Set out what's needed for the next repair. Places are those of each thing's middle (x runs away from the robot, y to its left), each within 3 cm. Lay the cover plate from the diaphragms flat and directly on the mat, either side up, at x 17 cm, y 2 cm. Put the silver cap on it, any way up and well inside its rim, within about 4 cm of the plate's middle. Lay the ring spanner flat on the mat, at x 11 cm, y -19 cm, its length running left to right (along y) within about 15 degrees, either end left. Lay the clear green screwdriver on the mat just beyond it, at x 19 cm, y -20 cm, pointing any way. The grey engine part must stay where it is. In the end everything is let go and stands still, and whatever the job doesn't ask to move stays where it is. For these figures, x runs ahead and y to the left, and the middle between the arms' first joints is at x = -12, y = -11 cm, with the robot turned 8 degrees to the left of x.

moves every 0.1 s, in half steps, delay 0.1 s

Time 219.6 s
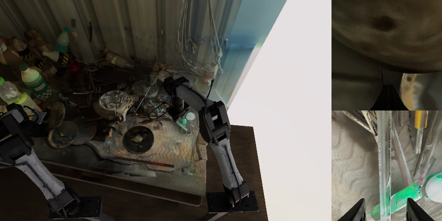C555 R515722390504600498577499564041 L339732373503598520600497500002

L495482519509502506500
L497482520509502506500
L497482520507502505500
L497484518508500503500
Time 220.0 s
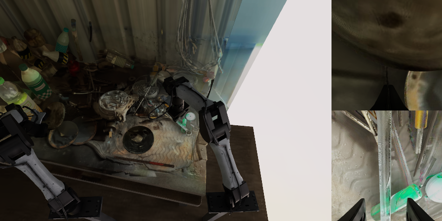C555 R515722390504600498577499564041 L338732373501598520600499500002

L498484512508500503500
L498486512506500503500
L501490508
L506500503
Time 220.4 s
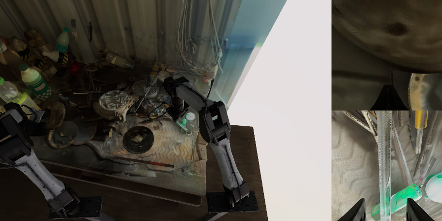C555 R515722390504600498577499564041 L337730374499597523600501500002

L506504501
L504504501
L504504499
L502504498
L502504498
L502504498
L502504498
L502504498
L502504498
L504508503
L505512505
L505514507
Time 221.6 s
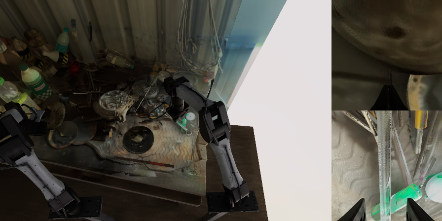C555 R515722390504600498577499564041 L337730375499597524600501500002

L503516507
L501516504
L500516502
L502516502
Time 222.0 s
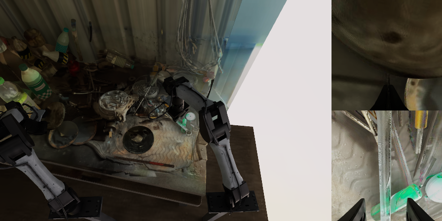C555 R515722390504600498577499564041 L338730376498597524600502500002

L502516500
L502516500
L500514500
L500508500
hold
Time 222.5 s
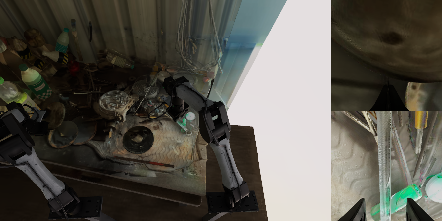C555 R515722390504600498577499564041 L338732376499597523600501500002

L498496502
L498496502
L498496502
L498496502
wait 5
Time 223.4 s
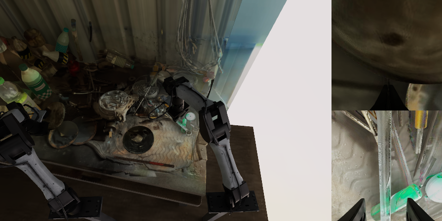C555 R515722390504600498577499564041 L338732376499597523600501500002

hold
L503500509
L503500521
L503500519
L505506517
L509510510
L506510511
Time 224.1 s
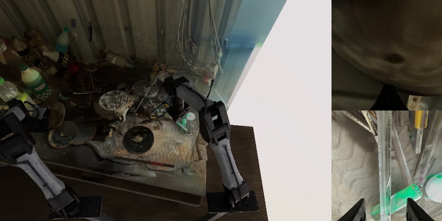C555 R515722390504600498577499564041 L337731380498597525600502499002

L506510513
L508510514
L508512514
L509512510
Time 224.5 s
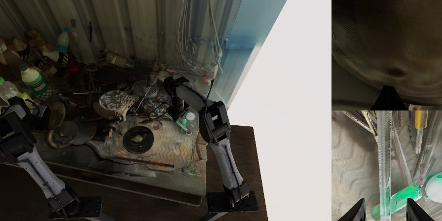C555 R515722390504600498577499564041 L337730383498597525600502500002

L508514503
L508514499
L509516495
L509516495
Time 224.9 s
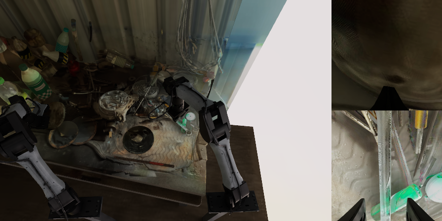C555 R515722390504600498577499564041 L337730385498597525600502500002

L509516495
L509516495
L507514495
L507514495
L507512495
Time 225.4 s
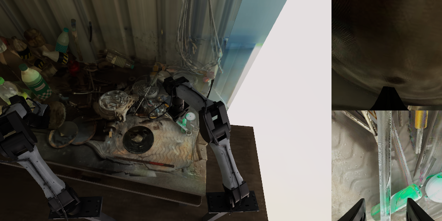C555 R515722390504600498577499564041 L337730385498597525600502500002

L507512495
L505512495
L505512495
L505510495
L505510495
L505510495
L505510495
L505510495
L505510495
L506480491498500498522
L504448487498500498522
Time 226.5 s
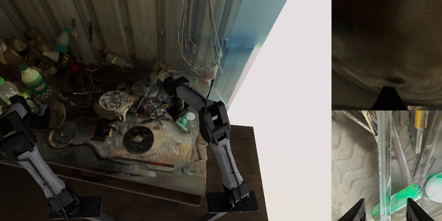C555 R515722390504600498577499564041 L337730385497597525600503501007

L513438486504492490512
L516428487511482486500
L513426494521470483500
L510420500530460481500
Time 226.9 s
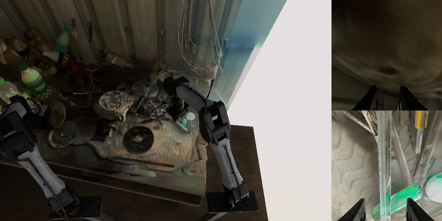C555 R515722390504600498577499564041 L340730382502598521600497504023

L508420501536454482500
L503420509540450482500
L494420511541448485500
L487416518543446485500
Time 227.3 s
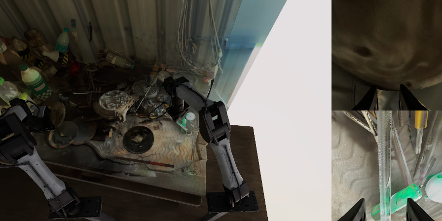C555 R515722390504600498577499564041 L347727380510595528596483523023

L484416520545446487500
L484414520545446487500
L484414520545446487500
L482414521545446487500
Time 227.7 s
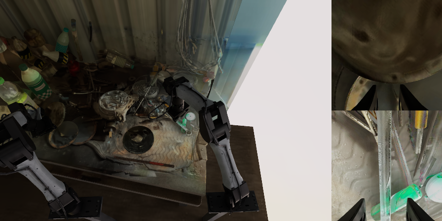C555 R515722390504600498577499564041 L350725379512591541585470544023

L480414521545446487500
L480414521545446487500
L480412521547446488500
L480412521546446490500
